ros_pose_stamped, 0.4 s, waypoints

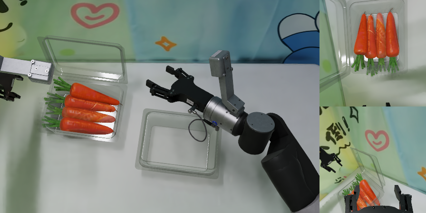R 540 33 207, 64 74 -20, 62 -66 -43, 70. L 567 396 158, 12 -8 -99, -97 21 -14, 40. Camera 174 66 988, 35 -3 -94, -8 -100 0
right_pose: {position: {x: 0.5398, y: 0.0333, z: 0.2069}, orientation: {x: -0.759, y: -0.154, z: -0.502, w: 0.384}}
right_gripper: {position: 0.0703}
left_pose: {position: {x: 0.5667, y: 0.3964, z: 0.1578}, orientation: {x: -0.625, y: 0.777, z: -0.069, w: 0.024}}
left_gripper: {position: 0.0398}

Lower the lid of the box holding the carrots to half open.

right_pose: {position: {x: 0.6141, y: 0.1467, z: 0.1792}, orientation: {x: -0.737, y: -0.291, z: -0.544, w: 0.275}}
right_gripper: {position: 0.0704}
left_pose: {position: {x: 0.5666, y: 0.3962, z: 0.1577}, orientation: {x: -0.626, y: 0.777, z: -0.068, w: 0.025}}
left_gripper: {position: 0.0400}
